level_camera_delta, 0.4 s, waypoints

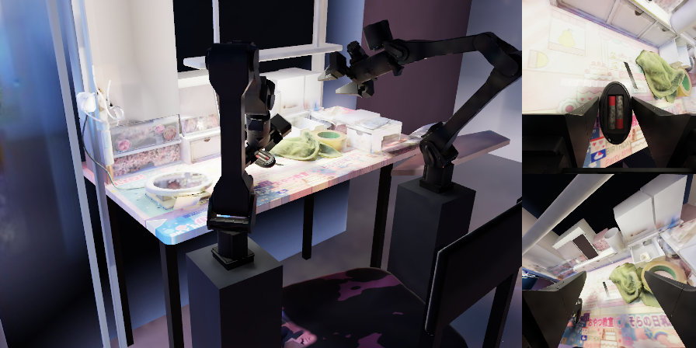R 200 282 1336, -73 45 51, 68 51 53, 86. L -4 440 1176, 1 77 64, 73 -44 52, 44. Camera 508, 0 39 92, 100 0 0

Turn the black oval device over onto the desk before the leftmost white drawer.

R453532444466489543500 L501470507534487458490
